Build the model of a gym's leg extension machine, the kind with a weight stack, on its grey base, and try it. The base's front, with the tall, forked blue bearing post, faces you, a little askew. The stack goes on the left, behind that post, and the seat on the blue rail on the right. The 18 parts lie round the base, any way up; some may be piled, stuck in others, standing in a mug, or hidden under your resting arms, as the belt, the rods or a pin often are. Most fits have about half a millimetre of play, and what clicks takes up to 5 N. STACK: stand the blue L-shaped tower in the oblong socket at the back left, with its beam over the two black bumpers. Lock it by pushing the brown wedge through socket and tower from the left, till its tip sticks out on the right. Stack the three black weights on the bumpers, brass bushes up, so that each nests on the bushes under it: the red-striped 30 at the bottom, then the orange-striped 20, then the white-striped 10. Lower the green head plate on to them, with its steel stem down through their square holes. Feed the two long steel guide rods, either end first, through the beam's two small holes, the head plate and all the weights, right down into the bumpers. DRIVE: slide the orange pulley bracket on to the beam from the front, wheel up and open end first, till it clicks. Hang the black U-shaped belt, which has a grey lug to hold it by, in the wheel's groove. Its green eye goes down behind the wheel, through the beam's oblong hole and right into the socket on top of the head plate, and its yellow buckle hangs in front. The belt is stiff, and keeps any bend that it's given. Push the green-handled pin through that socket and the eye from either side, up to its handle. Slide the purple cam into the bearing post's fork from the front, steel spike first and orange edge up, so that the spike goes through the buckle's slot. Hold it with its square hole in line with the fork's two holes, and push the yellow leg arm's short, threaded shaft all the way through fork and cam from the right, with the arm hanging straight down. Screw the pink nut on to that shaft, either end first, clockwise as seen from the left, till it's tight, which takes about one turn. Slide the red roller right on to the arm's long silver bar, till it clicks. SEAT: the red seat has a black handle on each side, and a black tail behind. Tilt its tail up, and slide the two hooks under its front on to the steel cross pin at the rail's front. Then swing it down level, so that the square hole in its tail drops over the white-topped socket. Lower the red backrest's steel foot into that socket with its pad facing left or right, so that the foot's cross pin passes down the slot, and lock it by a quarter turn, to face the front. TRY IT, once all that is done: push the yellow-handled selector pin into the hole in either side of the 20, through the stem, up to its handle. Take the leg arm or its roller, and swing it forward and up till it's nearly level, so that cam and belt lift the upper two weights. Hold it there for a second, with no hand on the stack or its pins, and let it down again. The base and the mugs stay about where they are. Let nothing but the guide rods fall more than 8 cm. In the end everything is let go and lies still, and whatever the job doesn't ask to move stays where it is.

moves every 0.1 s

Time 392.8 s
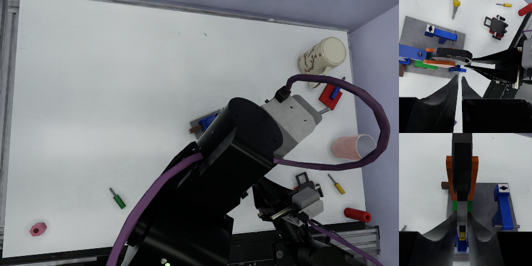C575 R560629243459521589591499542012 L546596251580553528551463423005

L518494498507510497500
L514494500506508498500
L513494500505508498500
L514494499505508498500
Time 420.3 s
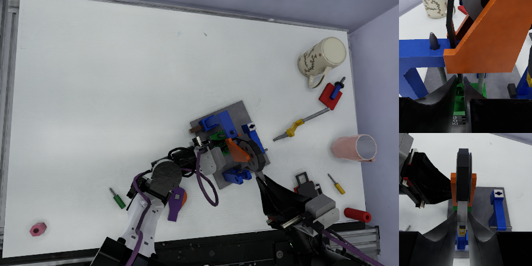C575 R560620241459521589591498542012 L551645262591493540540503409009

R499502500 L496513498496498503500
R499503500 L497513498496499503500
R499502501 L498512498496499502500
R499502501 L498511499496499502500
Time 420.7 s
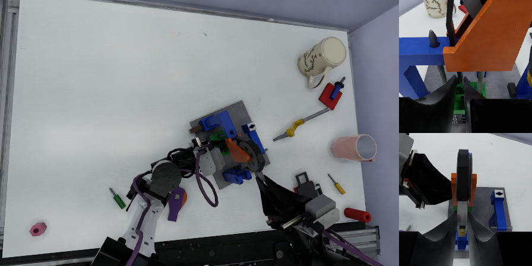C575 R560620241459521589591498542012 L551645262591493541541503409009

R499502501 L498511499496500502500
R500502501 L499509499497500502500
R500502501 L499506501
R500504500 L500498501
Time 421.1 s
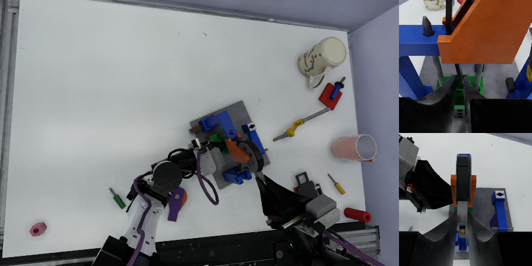C575 R560620241459520589591499542012 L551648261591497541541500409009

R500504500 L499498501
R501504500 L499498501
R501504500
R501503500
R501503500
R501503500 L499502500500500501500
R500503500 L499504500499500501500
R500503500 L499506499
R500503500 L499508499498500502500
